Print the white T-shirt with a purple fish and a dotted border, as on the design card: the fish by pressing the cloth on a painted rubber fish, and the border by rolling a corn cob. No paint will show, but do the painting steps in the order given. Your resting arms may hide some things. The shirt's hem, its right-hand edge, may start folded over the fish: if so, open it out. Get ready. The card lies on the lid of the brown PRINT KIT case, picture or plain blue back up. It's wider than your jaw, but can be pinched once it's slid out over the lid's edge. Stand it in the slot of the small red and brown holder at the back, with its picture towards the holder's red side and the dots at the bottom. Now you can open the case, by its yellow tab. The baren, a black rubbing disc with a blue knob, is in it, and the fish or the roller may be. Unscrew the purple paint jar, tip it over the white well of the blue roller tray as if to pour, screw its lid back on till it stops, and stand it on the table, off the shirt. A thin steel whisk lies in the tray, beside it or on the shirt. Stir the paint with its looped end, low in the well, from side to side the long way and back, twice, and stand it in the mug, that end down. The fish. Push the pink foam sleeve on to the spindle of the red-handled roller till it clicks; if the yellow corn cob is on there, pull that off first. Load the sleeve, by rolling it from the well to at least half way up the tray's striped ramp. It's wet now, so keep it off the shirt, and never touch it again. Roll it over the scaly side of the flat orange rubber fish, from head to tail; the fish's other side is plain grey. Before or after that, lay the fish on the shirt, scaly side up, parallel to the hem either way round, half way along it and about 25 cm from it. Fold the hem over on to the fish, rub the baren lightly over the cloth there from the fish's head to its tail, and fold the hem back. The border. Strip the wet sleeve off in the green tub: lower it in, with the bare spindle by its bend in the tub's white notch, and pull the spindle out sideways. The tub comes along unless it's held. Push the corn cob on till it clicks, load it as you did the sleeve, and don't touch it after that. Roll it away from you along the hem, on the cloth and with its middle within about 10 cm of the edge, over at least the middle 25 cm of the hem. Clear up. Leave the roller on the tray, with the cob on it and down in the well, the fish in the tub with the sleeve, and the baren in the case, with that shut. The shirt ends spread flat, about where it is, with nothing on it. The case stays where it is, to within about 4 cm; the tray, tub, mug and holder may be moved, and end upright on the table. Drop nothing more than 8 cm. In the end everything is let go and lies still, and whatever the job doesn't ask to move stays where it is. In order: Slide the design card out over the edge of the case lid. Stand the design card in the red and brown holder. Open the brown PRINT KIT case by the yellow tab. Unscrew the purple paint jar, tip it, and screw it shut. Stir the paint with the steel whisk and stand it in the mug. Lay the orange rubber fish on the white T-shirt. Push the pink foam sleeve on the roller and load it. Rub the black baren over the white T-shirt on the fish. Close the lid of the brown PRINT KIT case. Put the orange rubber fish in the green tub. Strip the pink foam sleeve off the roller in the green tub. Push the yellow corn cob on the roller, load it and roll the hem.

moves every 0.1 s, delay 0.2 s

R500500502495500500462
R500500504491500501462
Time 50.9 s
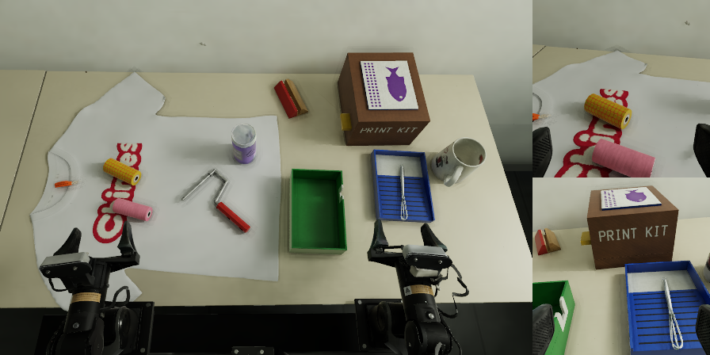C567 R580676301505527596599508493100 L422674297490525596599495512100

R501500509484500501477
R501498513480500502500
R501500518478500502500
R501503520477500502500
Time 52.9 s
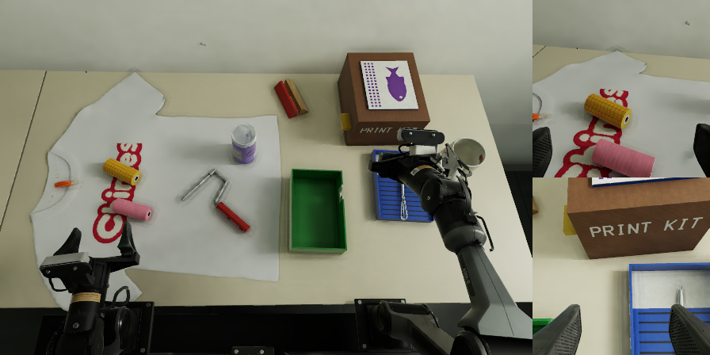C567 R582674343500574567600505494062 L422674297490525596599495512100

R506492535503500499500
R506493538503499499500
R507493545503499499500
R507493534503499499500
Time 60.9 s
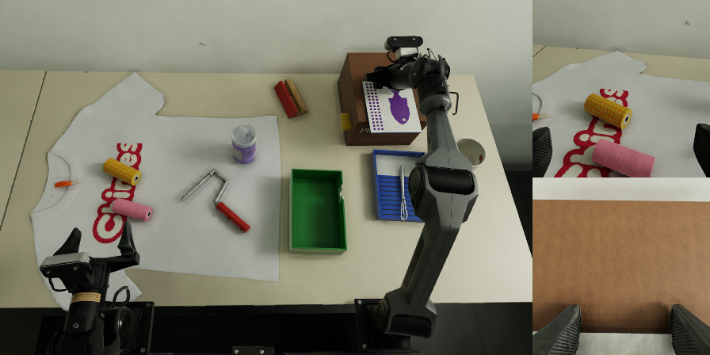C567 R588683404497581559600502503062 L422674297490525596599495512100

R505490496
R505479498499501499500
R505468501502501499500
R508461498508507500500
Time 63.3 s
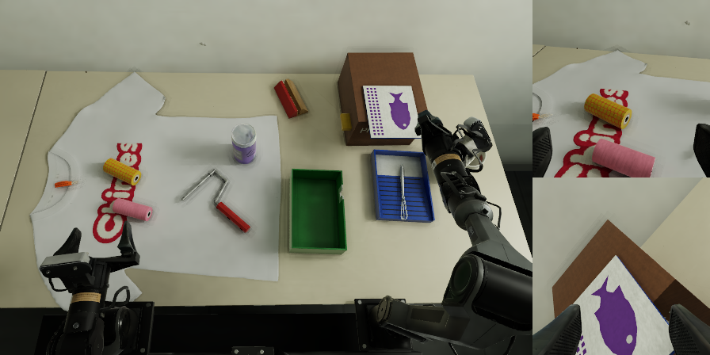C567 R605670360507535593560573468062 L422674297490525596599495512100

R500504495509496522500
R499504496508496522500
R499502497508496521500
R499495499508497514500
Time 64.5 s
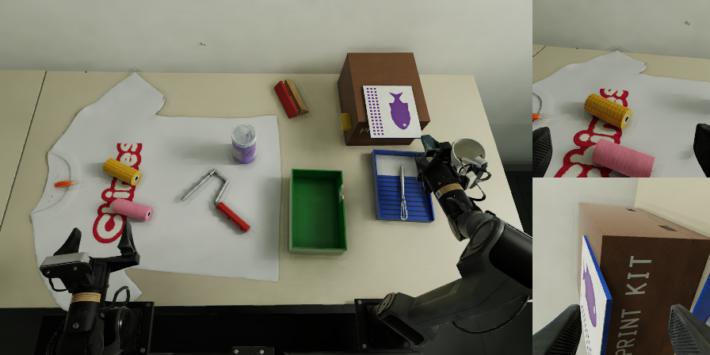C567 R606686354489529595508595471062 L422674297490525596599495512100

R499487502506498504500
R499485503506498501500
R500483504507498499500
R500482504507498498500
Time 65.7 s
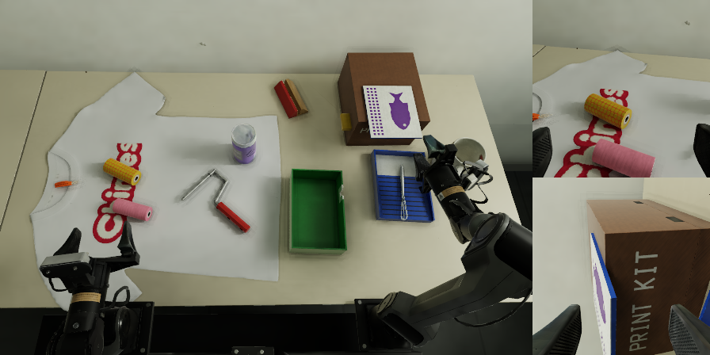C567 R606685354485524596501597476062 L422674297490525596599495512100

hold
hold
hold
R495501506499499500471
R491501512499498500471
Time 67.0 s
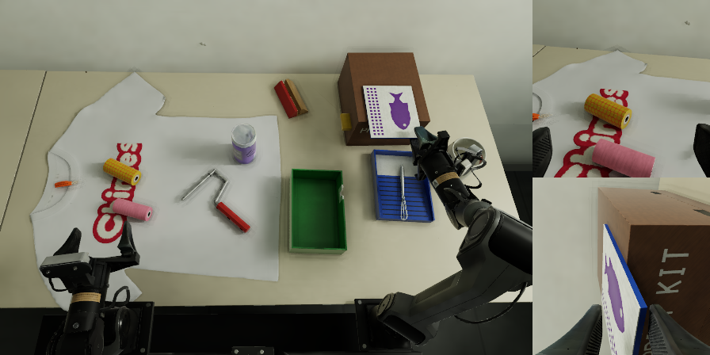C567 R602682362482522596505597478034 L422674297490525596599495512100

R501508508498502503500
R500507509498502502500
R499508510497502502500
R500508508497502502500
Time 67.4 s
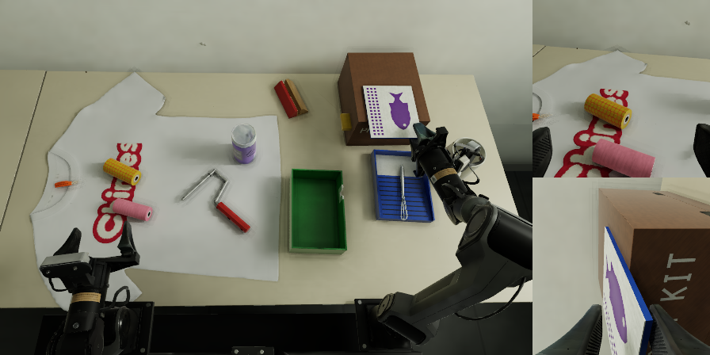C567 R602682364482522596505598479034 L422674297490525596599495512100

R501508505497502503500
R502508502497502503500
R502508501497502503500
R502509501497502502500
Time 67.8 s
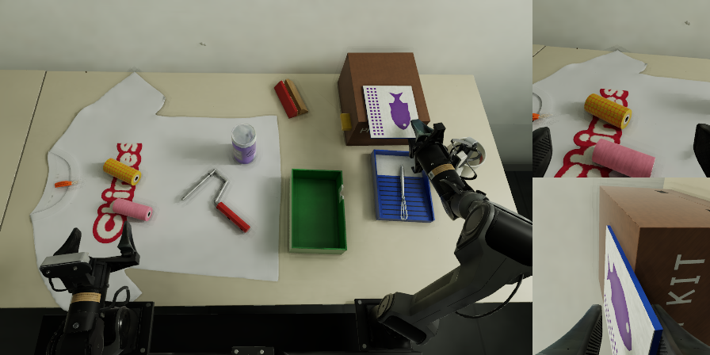C567 R601682366481522596505598478034 L422674297490525596599495512100

R502508501498501502500
R501507501
R500504500
hold
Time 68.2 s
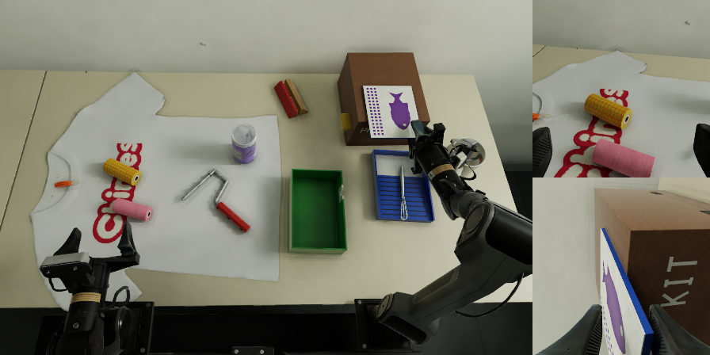C567 R601684366482524595504597477034 L422674297490525596599495512100

hold
hold
R500500500500500500466
R500500500500500500466
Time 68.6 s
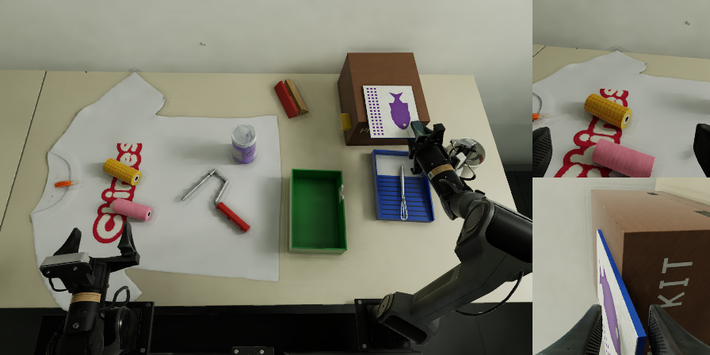C567 R602684366482524596503597476034 L422674297490525596599495512100

R500500500500500500481
R500508498497500498494
R500514496494500498500
R500514496494500498500
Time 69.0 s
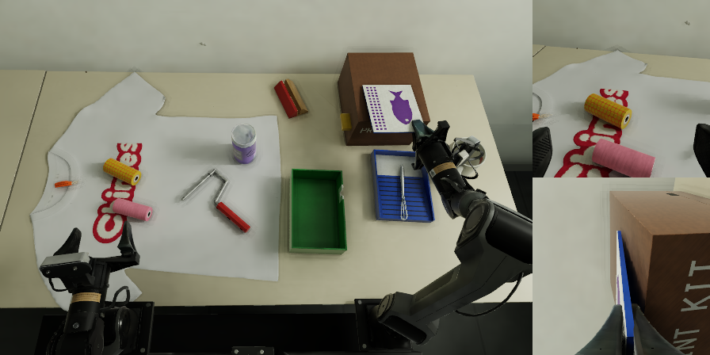C567 R602680367482517597501598482005 L422674297490525596599495512100

R500513496495500498500
R499512497495500498496
R499512497495500498496
R500508497496500499496
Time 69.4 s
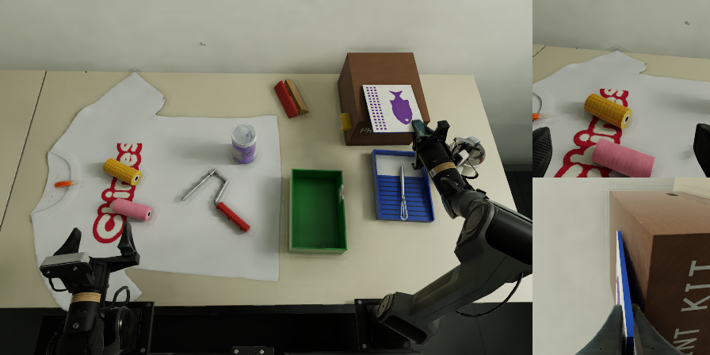C567 R602680367482518597501598482005 L422674297490525596599495512100

R500504497496500499496
R499496497496500499496
R499489497497500499496
R499481497
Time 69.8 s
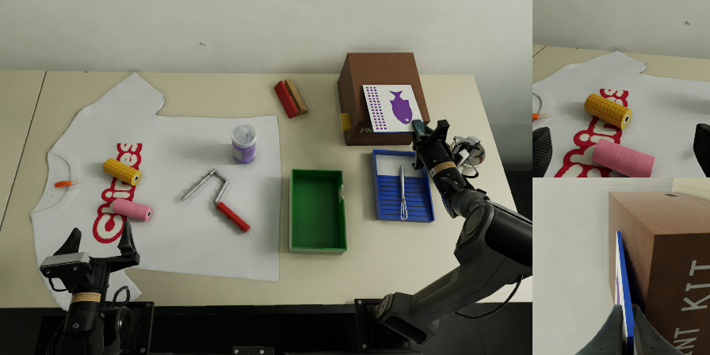C567 R602679367483520596501598480005 L422674297490525596599495512100

R499475498501500498496
R498479500503500498496
R498482501504499499496
R498484502505499500496
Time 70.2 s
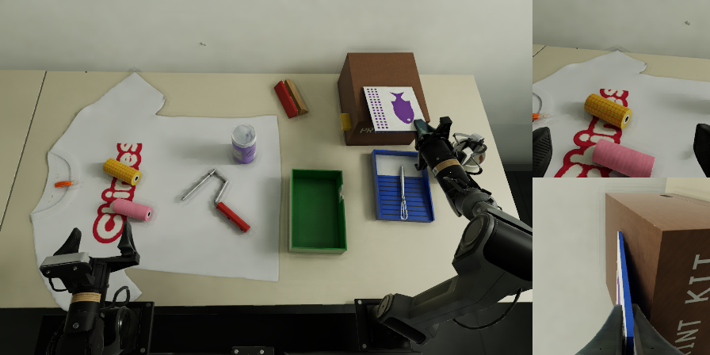C567 R602677366485525595503597475005 L422674297490525596599495512100

R499485502505499500496
R499485502505499500496
R498485502505499500496
R499486502505499500496
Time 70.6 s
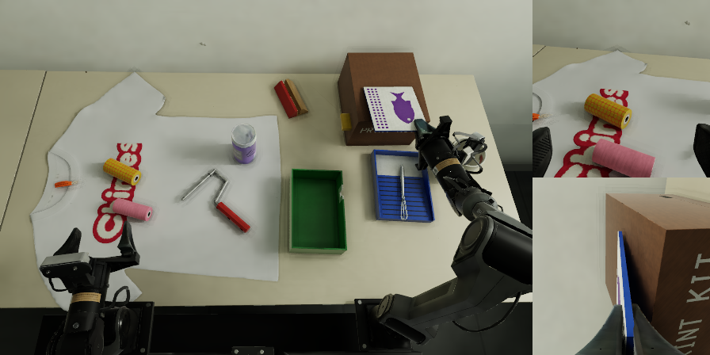C567 R602676366485526595503597474005 L422674297490525596599495512100

R499486502505499500496
R499489502504499501496
R499489502504499501496
R499490502504499501496
R499491502503499501496
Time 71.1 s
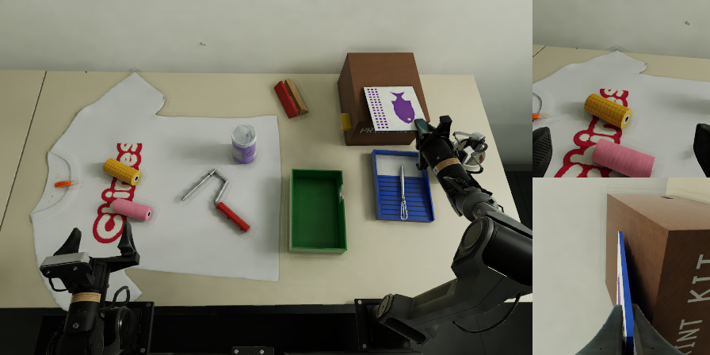C567 R602676366485525596504597475005 L422674297490525596599495512100

R499493502
R499494501
R499495501
R499496501
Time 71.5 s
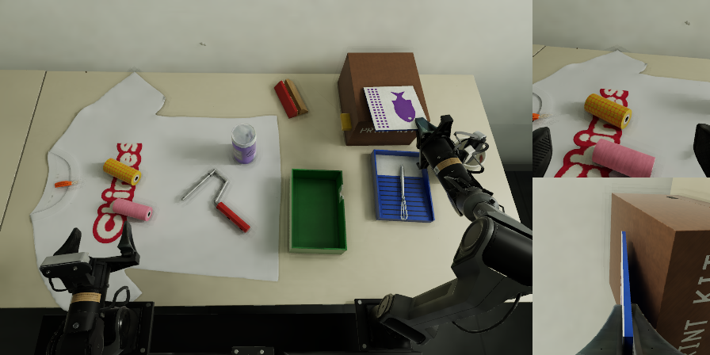C567 R602675366484524596504597476004 L422674297490525596599495512100

R500496501
R500496501
R500497501
R501498501
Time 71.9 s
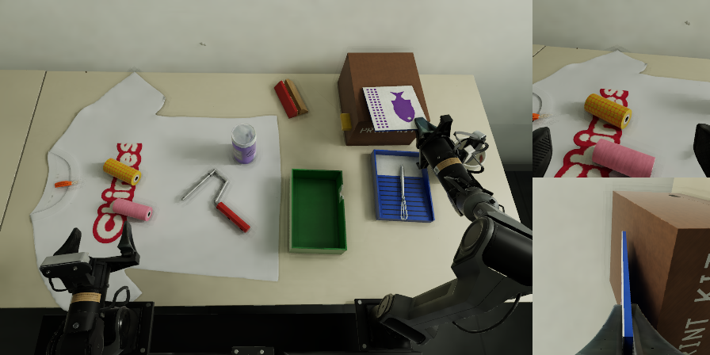C567 R601675366484524596505597477005 L422674297490525596599495512100

hold
hold
hold
hold
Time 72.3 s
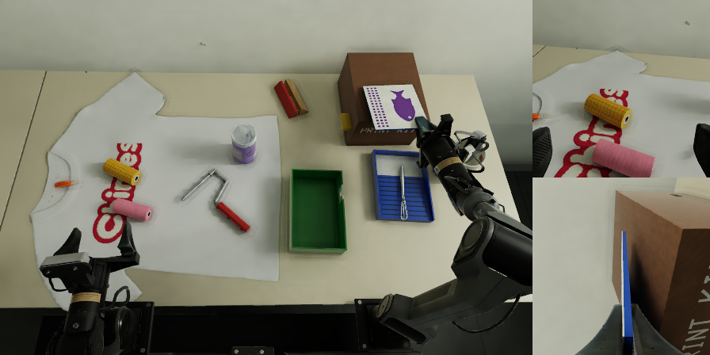C567 R601674366483523596504597477005 L422674297490525596599495512100

R490491500500505501496
R480482501500509501496
R471481504501508496496
R467487506501505491496
R468496509502501484496
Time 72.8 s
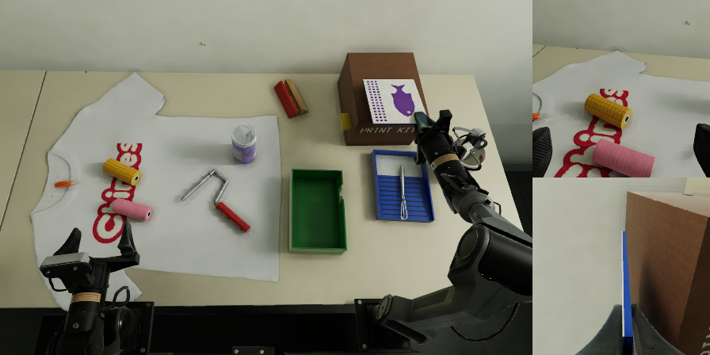C567 R595667368490520597505598481005 L422674297490525596599495512100

R468502511502497480496
R466505514503495479496
R463507517503495479496
R472508515501496484496
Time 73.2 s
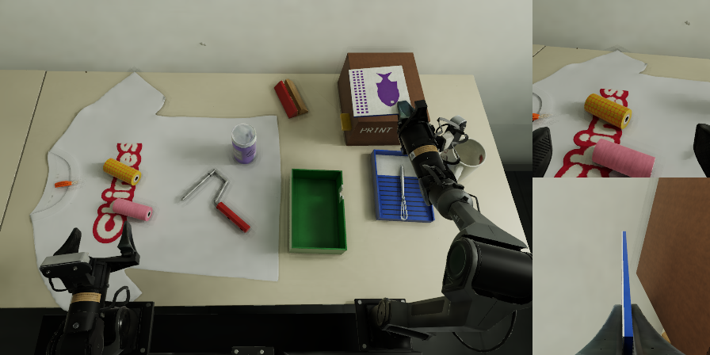C567 R585664371490516598522596486005 L422674297490525596599495512100

R476506514502496483496
R478506513503495481496
R476507514504494478496
R472506515504493477496
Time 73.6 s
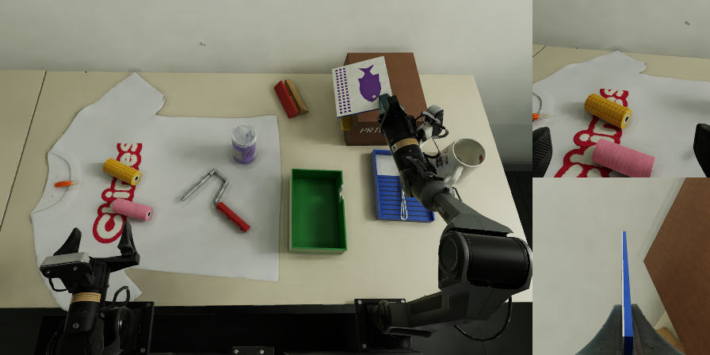C567 R576664376488514598541591492005 L422674297490525596599495512100

R470504516505493477496
R469504516505493477496
R468504516505493477496
R467505517505492477496
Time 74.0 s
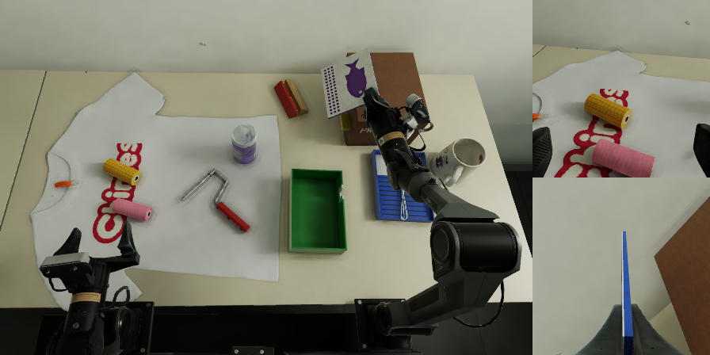C567 R567664380483512598563578502005 L422674297490525596599495512100

R468505516505492476496
R469507516505493476496
R471509514504493476496
R472510514504493476496
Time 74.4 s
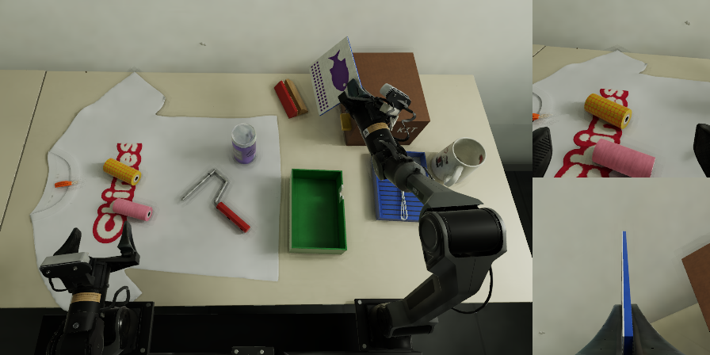C567 R556663386476509597580559514005 L422674297490525596599495512100

R468512516504493476496
R462513518504493476496
R460516519503492476496
R463518518503493477496
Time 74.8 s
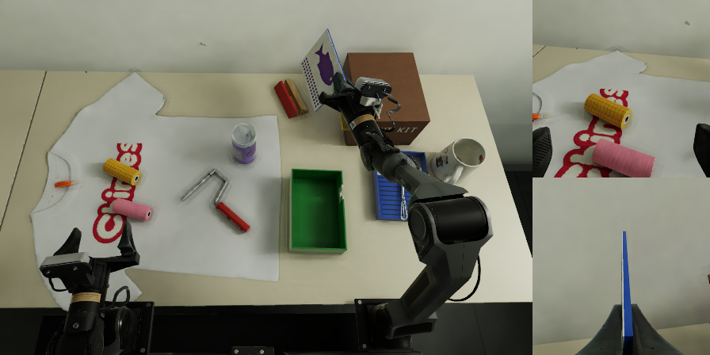C567 R546663391471508595590535525005 L422674297490525596599495512100

R475516512501495484496
R478518509501495484496
R481518508501496485496
R483517507502496486496
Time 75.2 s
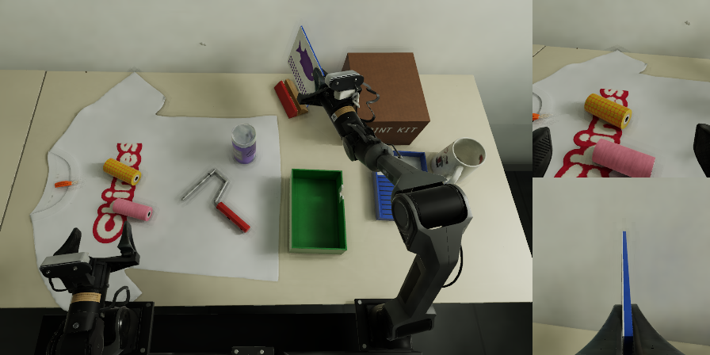C567 R537666396466510593593516533005 L422674297490525596599495512100

R486519504500497490496
R490520502499498494496
R493519502499499497496
R494517501
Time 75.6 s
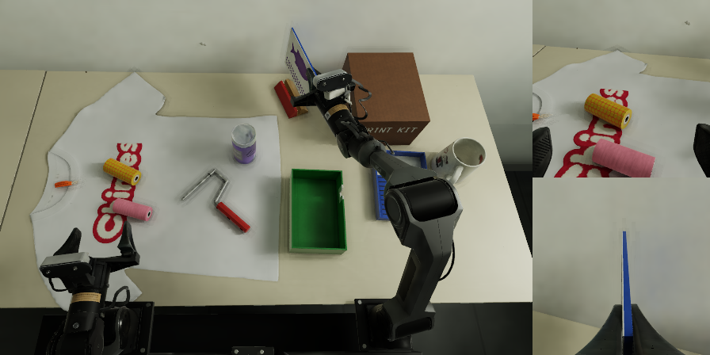C567 R533670398464512593593504536005 L422674297490525596599495512100

R494514501
R494513501
R494513501500499499496
R494511501
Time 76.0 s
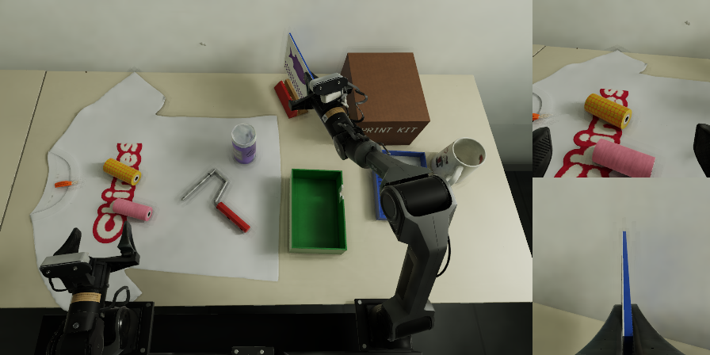C567 R532674398464513592593503536005 L422674297490525596599495512100

R495508500
R495506500
R496505499
R496505499
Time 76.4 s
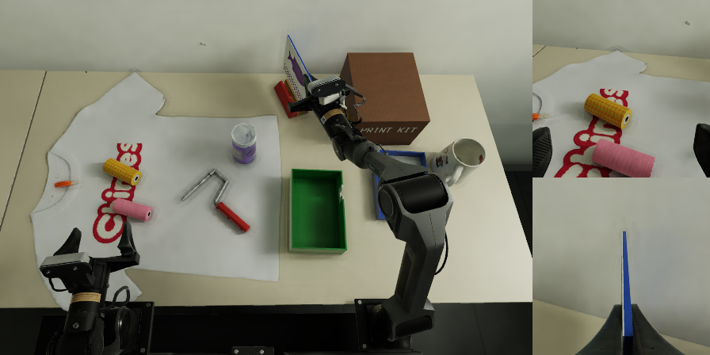C567 R532675398464512592593502536005 L422674297490525596599495512100

R496505499
R497505499
R498503500
hold
hold
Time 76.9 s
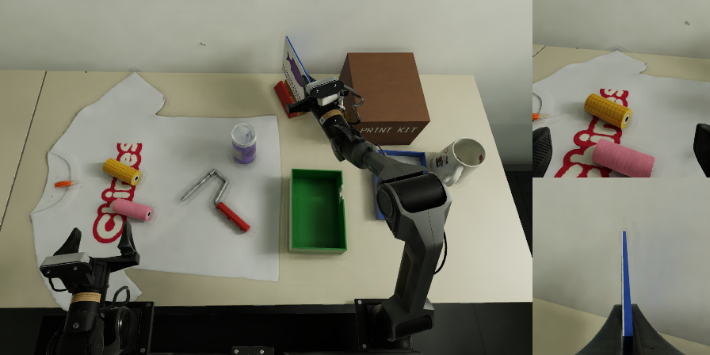C567 R531676398463513592593502537005 L422674297490525596599495512100

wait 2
R500503500
R500506500
R500508500
R500510500
R500510500
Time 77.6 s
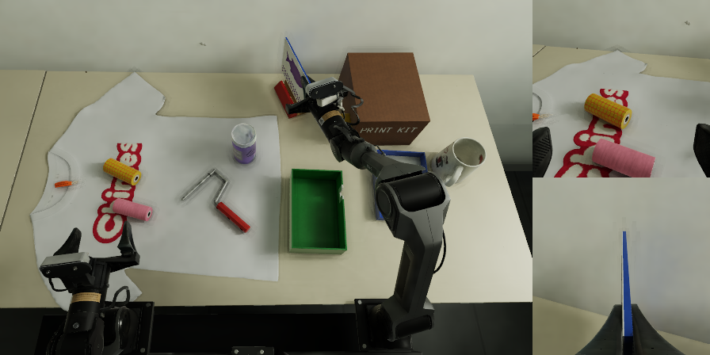C567 R531678398463513592593502537005 L422674297490525596599495512100

R500511500
R500511499
R500511499
R500511499
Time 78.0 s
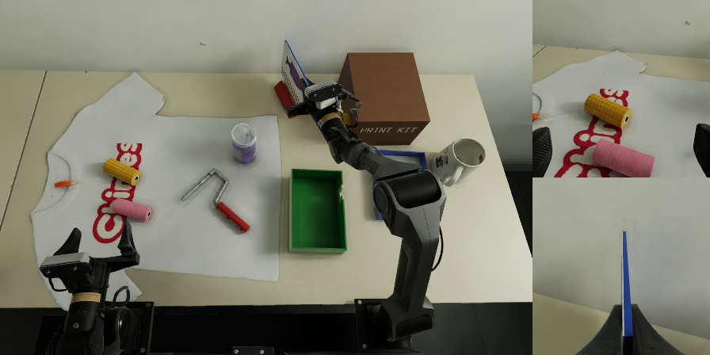C567 R531681399463513592593502537005 L422674297490525596599495512100

R500511499
R500510498
R500510498
R500510498
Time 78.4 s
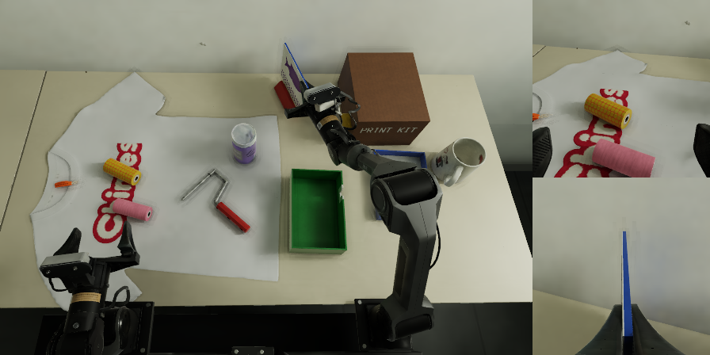C567 R531683399463512592593502537005 L422674297490525596599495512100

R500511498
R501509498
R501507498
R501505498
